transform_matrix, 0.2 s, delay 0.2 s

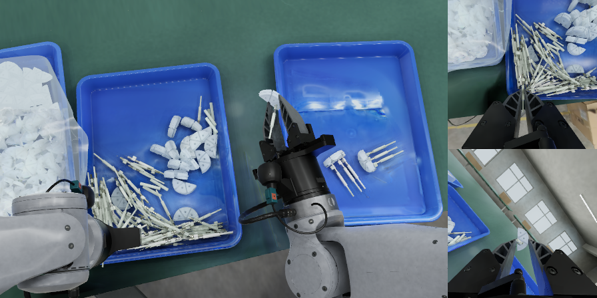R 458 -79 139, 98 20 9, 6 -64 76, 19. L 275 190 54, 18 1 -98, 6 -100 0, 3. Camera 105 15 887, 36 -2 -93, -5 -100 0
right matrix: -0.210 0.064 0.976 0.458 0.739 -0.643 0.201 -0.079 0.641 0.763 0.088 0.139; gripper: 0.019
left matrix: 0.982 0.061 0.178 0.275 0.060 -0.998 0.009 0.190 0.178 0.002 -0.984 0.054; gripper: 0.003

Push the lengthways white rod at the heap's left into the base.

right matrix: -0.210 0.065 0.976 0.458 0.738 -0.644 0.202 -0.079 0.641 0.762 0.087 0.139; gripper: 0.000
left matrix: 0.980 0.064 0.187 0.278 0.063 -0.998 0.009 0.189 0.187 0.003 -0.982 0.061; gripper: 0.000
